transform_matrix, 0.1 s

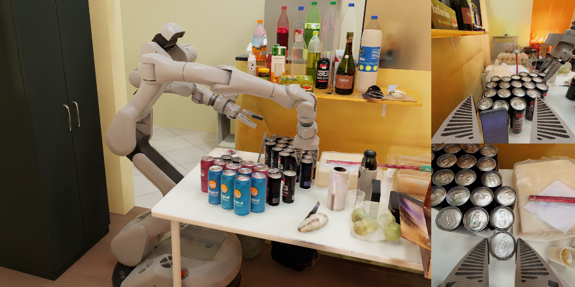R 631 55 121, 0 42 -91, 100 2 1, 57. L 347 268 218, 93 2 -36, 1 -100 -2, 119. Base. Camera 859 -1686 837, -33 88 -34, 94 35 0
right matrix: -0.020 1.000 0.002 0.631 0.910 0.017 0.415 0.055 0.415 0.010 -0.910 0.121; gripper: 0.057
left matrix: 0.359 0.010 0.933 0.347 -0.019 -1.000 0.018 0.268 0.933 -0.024 -0.359 0.218; gripper: 0.119
base: 0.000 0.000 0.000

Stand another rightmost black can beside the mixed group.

right matrix: -0.019 1.000 -0.004 0.627 0.911 0.019 0.412 0.054 0.412 0.005 -0.911 0.124; gripper: 0.052
left matrix: 0.361 0.010 0.933 0.347 -0.019 -1.000 0.018 0.268 0.932 -0.024 -0.361 0.218
